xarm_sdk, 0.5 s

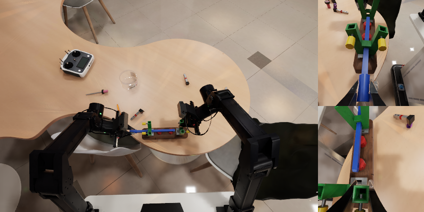R 366 -102 109, -15 72 -68, 97 -1 -24, 16. L 342 126 93, -1 -86 -52, -100 -1 3, 16. Camera 48 6 877, 48 -1 -88, -3 -100 -1
right.set_servo_cartesian([366.3, -102.4, 108.7, -160.9, -43.9, 75.7])
right.set_gripper_position(153)
left.set_servo_cartesian([342.5, 126.1, 92.5, 176.9, -58.9, -86.8])
left.set_gripper_position(152)

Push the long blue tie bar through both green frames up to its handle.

right.set_gripper_position(9)
left.set_servo_cartesian([342.9, 117.9, 92.3, 176.4, -58.8, -86.3])
left.set_gripper_position(7)
